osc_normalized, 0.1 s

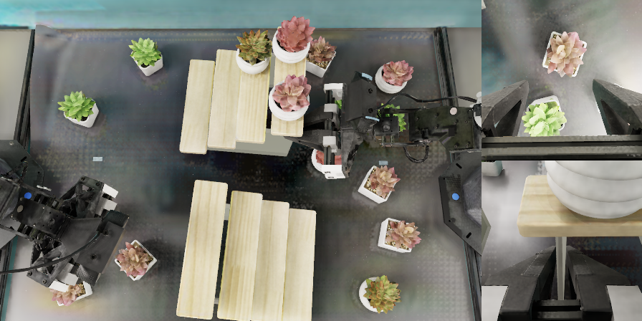R 97 -77 125, 7 92 -38, 100 -7 1, 7. L -100 211 138, -15 -35 -92, -92 38 1, 60. Camera -166 21 811, 29 -2 -96, 1 -100 2

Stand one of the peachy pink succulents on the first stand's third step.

[0.000, 0.000, 0.000, 0.000, 0.000, 0.000, 1.00, -0.005, 0.002, -0.004, 0.000, 0.000, 0.000, -1.00]
